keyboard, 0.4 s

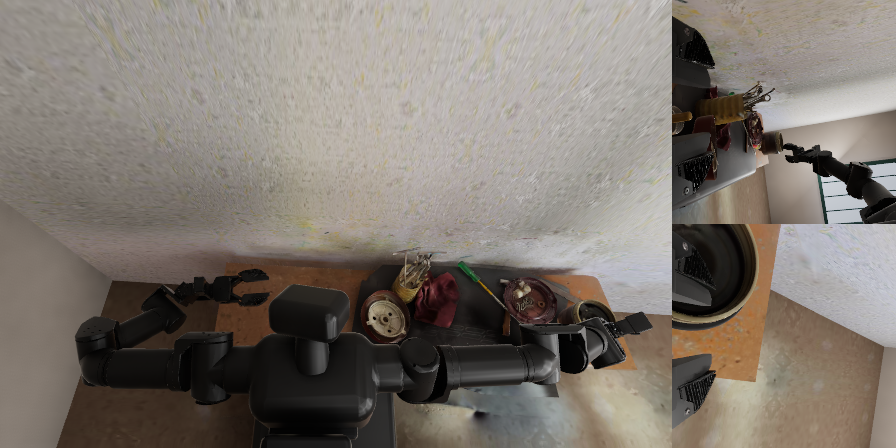R 925 1233 281, 70 70 13, 21 -3 -98, 45. L -227 1103 413, 99 5 11, 10 17 -98, 41. Camera 1398, 0 86 51, 100 0 0

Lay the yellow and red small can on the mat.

R> a36 r13 w11 i6 e3 j4 z5
